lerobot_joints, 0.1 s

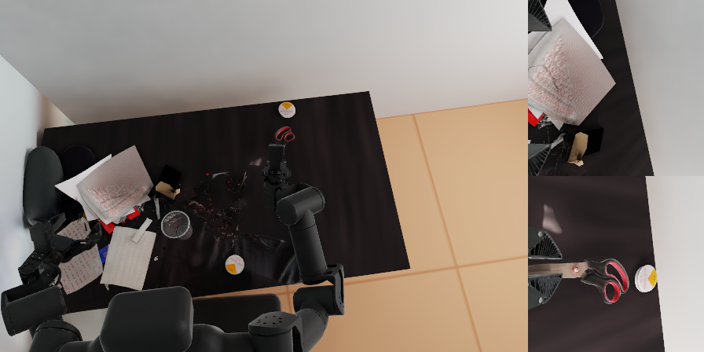R joints -18 -26 6 -104 -64 67 -45, 564 -275 111, 66 -6 -75, -8 -100 1, 17. L joints 23 12 27 -154 -5 72 -47, 373 322 209, 78 -23 -58, -28 -96 0, 108. Camera 117 -212 1386, 30 -1 -95, -3 -100 0
{"right_j1.pos": -18.1, "right_j2.pos": -25.6, "right_j3.pos": 6.2, "right_j4.pos": -104.1, "right_j5.pos": -63.9, "right_j6.pos": 66.7, "right_j7.pos": -44.6, "right_grip.pos": 15, "left_j1.pos": 22.7, "left_j2.pos": 12.2, "left_j3.pos": 27.3, "left_j4.pos": -154.1, "left_j5.pos": -5.2, "left_j6.pos": 71.5, "left_j7.pos": -47.3, "left_grip.pos": 100}

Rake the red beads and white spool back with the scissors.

{"right_j1.pos": -19.6, "right_j2.pos": -25.5, "right_j3.pos": 6.7, "right_j4.pos": -102.4, "right_j5.pos": -63.3, "right_j6.pos": 66.7, "right_j7.pos": -43.8, "right_grip.pos": 0, "left_j1.pos": 22.7, "left_j2.pos": 12.2, "left_j3.pos": 27.3, "left_j4.pos": -154.1, "left_j5.pos": -5.2, "left_j6.pos": 71.5, "left_j7.pos": -47.3, "left_grip.pos": 100}
